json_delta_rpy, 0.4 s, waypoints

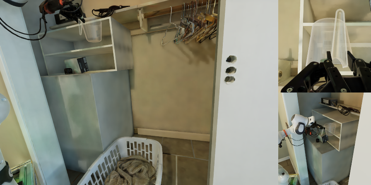R 470 263 323, 80 37 -47, -42 91 -1, 29. Camera 152 -517 19, 69 69 -22, 70 -71 -8

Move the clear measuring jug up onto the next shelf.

{"arm": {"position": {"x": 38.0, "y": 23.5, "z": 0.6}, "rotation": {"roll": -0.1, "pitch": 0.1, "yaw": 0.0}, "grip": 0.00}}
